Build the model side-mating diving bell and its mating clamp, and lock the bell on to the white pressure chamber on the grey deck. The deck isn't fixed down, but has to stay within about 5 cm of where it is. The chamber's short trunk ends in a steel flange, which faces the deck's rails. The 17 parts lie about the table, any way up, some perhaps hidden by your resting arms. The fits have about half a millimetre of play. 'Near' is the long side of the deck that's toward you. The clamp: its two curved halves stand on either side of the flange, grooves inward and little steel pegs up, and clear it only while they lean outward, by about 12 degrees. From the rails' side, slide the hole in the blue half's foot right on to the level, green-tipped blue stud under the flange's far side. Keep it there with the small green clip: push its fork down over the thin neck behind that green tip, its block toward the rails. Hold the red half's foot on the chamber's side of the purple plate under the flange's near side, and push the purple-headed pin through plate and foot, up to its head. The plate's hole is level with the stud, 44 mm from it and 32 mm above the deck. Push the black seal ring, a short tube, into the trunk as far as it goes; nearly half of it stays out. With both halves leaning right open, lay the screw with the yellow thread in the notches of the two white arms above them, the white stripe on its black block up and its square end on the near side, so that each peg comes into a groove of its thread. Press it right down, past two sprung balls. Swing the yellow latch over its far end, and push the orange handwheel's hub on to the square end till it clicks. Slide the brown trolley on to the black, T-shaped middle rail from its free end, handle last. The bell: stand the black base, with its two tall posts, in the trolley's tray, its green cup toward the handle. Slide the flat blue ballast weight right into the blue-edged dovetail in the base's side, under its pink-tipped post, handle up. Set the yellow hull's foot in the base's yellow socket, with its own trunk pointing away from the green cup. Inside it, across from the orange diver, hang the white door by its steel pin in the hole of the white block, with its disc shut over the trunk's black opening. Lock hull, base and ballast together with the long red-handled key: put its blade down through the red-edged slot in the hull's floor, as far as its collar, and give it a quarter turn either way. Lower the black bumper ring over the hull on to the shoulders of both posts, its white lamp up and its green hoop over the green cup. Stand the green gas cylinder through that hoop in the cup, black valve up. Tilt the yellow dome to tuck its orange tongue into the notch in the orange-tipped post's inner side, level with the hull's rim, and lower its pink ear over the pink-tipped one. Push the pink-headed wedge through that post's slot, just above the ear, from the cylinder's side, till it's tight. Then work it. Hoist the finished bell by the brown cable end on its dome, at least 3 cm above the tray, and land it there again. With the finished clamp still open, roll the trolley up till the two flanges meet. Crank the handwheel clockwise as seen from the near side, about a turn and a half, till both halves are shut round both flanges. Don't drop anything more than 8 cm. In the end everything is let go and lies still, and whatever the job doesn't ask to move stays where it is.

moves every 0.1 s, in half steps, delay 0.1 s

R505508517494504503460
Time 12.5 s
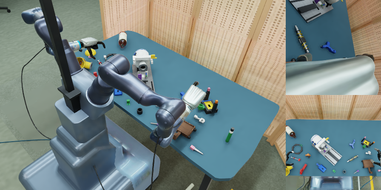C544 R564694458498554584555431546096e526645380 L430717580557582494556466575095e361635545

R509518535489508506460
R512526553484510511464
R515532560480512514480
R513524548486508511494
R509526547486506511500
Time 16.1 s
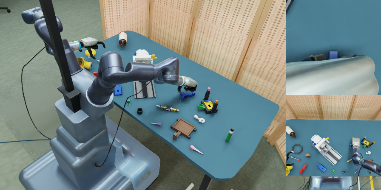C544 R568739510482594529585500553034e532648438 L430717580557582494556466575095e361635545

R494516503498500500500
R496512503
R497512505
R497514505
R495510505
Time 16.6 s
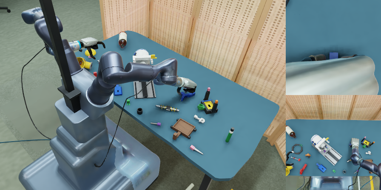C544 R568742511482594528585500552034e531650440 L430717580557582494556466575095e361635545

R495508505
R497508505
R496508503
R496506503
R498504502
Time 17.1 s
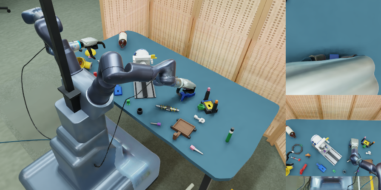C544 R567744511482594528585500553034e529652441 L430717580557582494556466575095e361635545

R498504502
R496506503
R496506503
R496504503
hold
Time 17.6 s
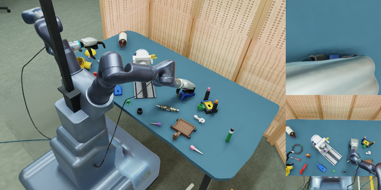C544 R567745512482594528585501553034e529653441 L430717580557582494556466575095e361635545

hold
hold
R500500502500500500468
R500500500500500500468
R500500500500500500486
R500500500500500500486
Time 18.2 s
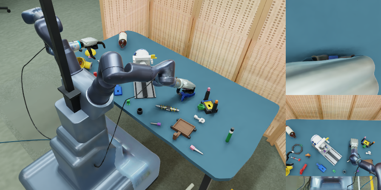C544 R567745512482594528585500553019e529653442 L430717580557582494556466575095e361635545

R500500500500500500486
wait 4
R498480500
R496458499
R475462498500508498490
R457480496500512498490
R442494496498510500490
R471496497500506500490
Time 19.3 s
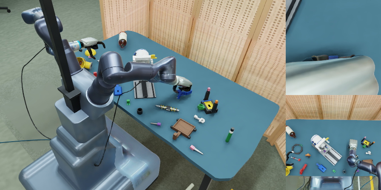C544 R559740511483594528587501549019e529650443 L430717580557582494556466575095e361635545

R478500500502506500490
R474502501502506500490
R468504502
R478500502500504500490
R488498502
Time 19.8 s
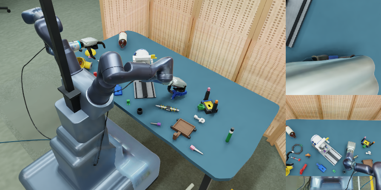C544 R552740511485594529589501545019e527652445 L430717580557582494556466575095e361635545

R494504503
R500510500
R500514500
R500516500
R502516498
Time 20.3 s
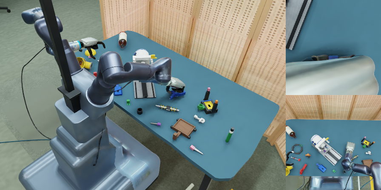C544 R551742511485594530590501544019e525654447 L430717580557582494556466575095e361635545

R502510498
R502504498
hold
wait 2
R502502500
R502504500
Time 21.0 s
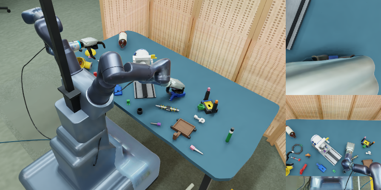C544 R551744511485594530590501544019e525655447 L430717580557582494556466575095e361635545

R500504500
R502504500
R502504500
R500506500
R500506500
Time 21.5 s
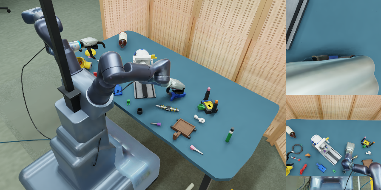C544 R551745511485594530590500544019e524656447 L430717580557582494556466575095e361635545

R500506500
R502504500
R500506498
R500506498
R498508498
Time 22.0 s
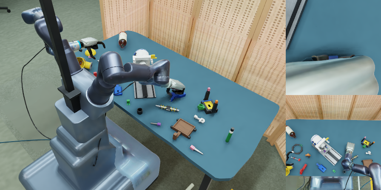C544 R552745511486594530590500544019e524656447 L430717580557582494556466575095e361635545

R500500500
R500500500
hold
hold
hold
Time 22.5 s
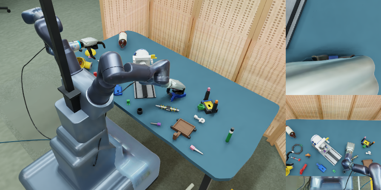C544 R552745511485594530590500544019e524657447 L430717580557582494556466575095e361635545

R498500500500500500520
R498500500500500500520
R500500500500500500515
R500500502502500498505
hold
hold
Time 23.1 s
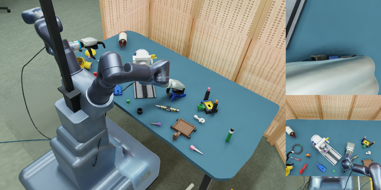C544 R552746511486594530590500544028e524656447 L430717580557582494556466575095e361635545

hold
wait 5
R501476496
R502452491
R511452492497488493496
R513466492493476485500
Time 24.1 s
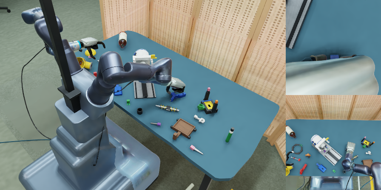C544 R552740511486595529589499546029e526653446 L430717580557582494556466575095e361635545

R509482494490468481500
R509490496490466481500
R507494497490468481500
R507494495490468481500
R505494495492466481500
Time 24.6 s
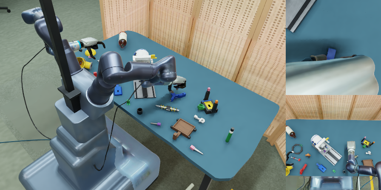C544 R554736510496598518570489571029e531648442 L430717580557582494556466575095e361635545

R507494495490466481500
R507496495490466481500
R506494497490466481500
R505496495490468481500
R506496497492468479500
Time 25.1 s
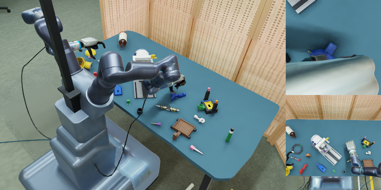C544 R555735509508599512546486588029e533645439 L430717580557582494556466575095e361635545

R507496495490466479500
R509494494490466481500
R509494494490468481500
R509496494490468479500
R507494497490468479500
